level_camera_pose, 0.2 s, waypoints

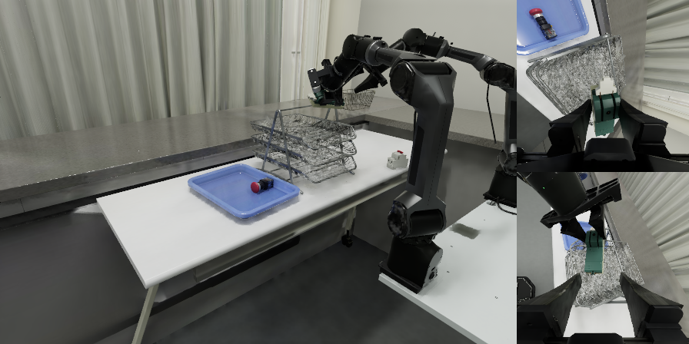R 312 120 1045, -80 60 1, -32 -43 84, 64. L 204 153 998, -25 68 69, -20 -74 65, 46. Camera 472, 0 39 92, 100 0 0
R578530511420560501468457584064 L551538499475568569480426565046

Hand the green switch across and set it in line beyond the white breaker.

R578530511420560501468457584065 L549536502472563572483423561027
